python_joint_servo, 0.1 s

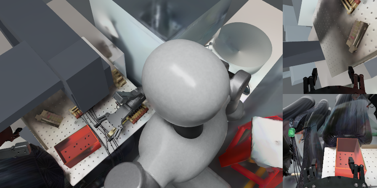R joints -9 15 -25 -121 1 21 60, 251 114 148, 6 98 -19, 100 -6 1, 70. L joints -62 61 63 -57 -1 -63 -42, 533 317 165, 40 -76 -52, -43 35 -83, 70. Camera -60 256 1085, 29 -34 -89, -76 -65 0
right.servo_j([-0.156, 0.259, -0.432, -2.118, 0.016, 0.374, 1.040])
right.gripper.move(0.070)
left.servo_j([-1.076, 1.060, 1.095, -0.989, -0.026, -1.100, -0.728])
left.gripper.move(0.070)

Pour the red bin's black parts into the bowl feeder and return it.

right.servo_j([-0.050, 0.131, -0.639, -2.047, -0.132, 0.582, 0.859])
